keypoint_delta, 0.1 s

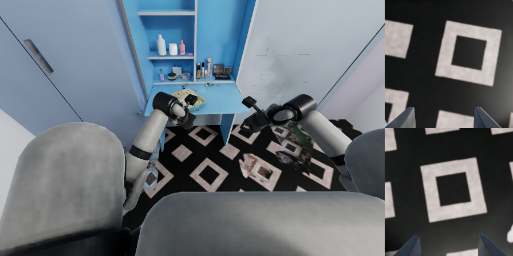R 246 448 449, -36 82 45, 78 0 62, 34. L -16 449 464, 29 82 49, 85 0 -52, 34. Base. Camera 563, 0 72 70, 100 0 0

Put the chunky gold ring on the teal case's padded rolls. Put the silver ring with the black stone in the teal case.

R500500500496500497504500503 L500500500504500497497500502 B506500500
